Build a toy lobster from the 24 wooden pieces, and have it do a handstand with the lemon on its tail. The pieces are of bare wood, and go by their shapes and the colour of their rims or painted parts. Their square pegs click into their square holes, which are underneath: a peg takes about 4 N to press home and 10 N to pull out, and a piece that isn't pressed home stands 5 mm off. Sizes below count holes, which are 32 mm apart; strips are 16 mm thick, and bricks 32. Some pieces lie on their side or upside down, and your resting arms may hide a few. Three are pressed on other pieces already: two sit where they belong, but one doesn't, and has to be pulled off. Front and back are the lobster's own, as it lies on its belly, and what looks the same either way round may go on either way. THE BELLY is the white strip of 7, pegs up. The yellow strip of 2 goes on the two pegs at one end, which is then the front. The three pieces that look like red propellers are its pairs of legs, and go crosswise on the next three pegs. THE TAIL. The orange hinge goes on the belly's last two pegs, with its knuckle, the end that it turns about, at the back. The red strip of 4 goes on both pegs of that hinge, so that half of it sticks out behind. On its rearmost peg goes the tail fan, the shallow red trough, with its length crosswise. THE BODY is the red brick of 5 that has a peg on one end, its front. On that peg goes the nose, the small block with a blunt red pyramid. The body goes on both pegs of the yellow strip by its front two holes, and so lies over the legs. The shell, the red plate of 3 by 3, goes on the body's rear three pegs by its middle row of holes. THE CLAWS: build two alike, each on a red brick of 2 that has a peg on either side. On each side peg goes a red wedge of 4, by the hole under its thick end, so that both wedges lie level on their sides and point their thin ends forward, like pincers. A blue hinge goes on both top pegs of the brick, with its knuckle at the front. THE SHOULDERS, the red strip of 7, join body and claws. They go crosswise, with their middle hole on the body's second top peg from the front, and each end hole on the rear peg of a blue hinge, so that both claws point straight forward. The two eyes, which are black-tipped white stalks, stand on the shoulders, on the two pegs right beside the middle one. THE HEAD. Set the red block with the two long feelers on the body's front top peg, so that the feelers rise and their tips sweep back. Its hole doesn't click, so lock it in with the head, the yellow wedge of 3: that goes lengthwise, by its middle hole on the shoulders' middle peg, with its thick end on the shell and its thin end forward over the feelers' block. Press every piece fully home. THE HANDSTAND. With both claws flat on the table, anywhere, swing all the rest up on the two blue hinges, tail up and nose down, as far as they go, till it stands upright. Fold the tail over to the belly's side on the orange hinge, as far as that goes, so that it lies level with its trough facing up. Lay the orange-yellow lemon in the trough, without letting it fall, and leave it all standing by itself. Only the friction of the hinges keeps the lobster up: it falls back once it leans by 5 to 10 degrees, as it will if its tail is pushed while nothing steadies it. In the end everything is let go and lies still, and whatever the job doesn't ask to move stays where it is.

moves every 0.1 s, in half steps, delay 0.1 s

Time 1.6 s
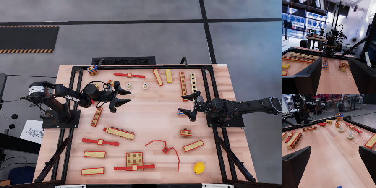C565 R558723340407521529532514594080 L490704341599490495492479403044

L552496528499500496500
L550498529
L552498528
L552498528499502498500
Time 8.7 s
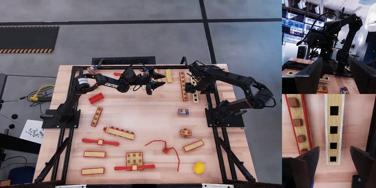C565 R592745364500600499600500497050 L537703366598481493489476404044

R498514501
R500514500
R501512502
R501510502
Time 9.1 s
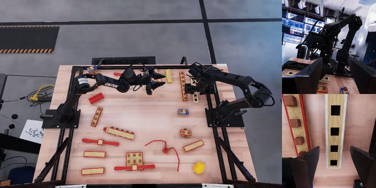C565 R592748364500600499600500498050 L537703366598481493489476404044

R500510500
R500510500
R502510499
R500510500
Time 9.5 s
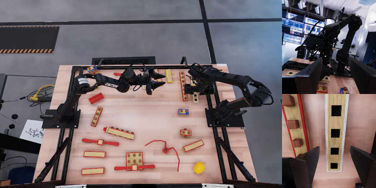C565 R592750364500600499600500498050 L537703366598481493489476404044

R500510500
R500508500
R501508498
R502510499
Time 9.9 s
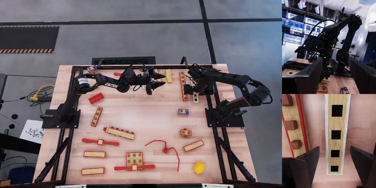C565 R592751364500600499600500498050 L537703366598481493489476404044

R502512499
R500508500
R501504498
hold
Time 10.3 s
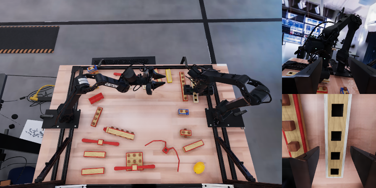C565 R592753364500600499600500498050 L537703366598481493489476404044

R500500500502498499460
R500500500502498499460
R500502500500500500463
R500500500500500500470
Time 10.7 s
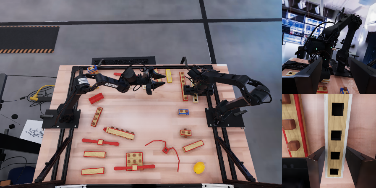C565 R592753364500600500600500499031 L537703366598481493489476404044

R500500500500500500470
R500500500500500500470
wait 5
R500474500
R498448501502498501490
R485436500510488512490
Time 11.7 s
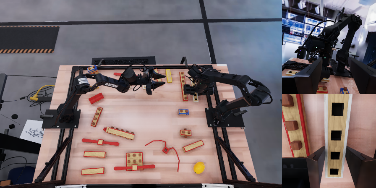C565 R592750364500600500600500498031 L537703366598481493489476404044

R478438496517480520490
R472454498522476525490
R472468498522476525490
R472476498522476523490
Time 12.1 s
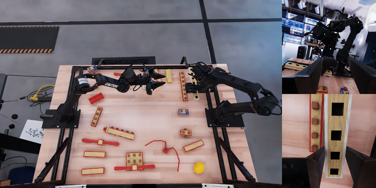C565 R588740364486599511599512512031 L537703366598481493489476404044

R472476498520476523490
R472476498520476523490
R472476498520478523490
R472476498522478523490
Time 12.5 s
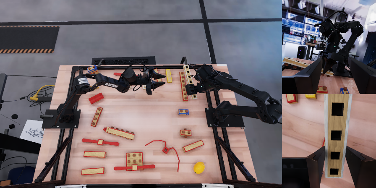C565 R582735364468593520592525530031 L537703366598481493489476404044

R472476496522476525490
R474476496520476525490
R472476498520476523490
R472476498522476523490
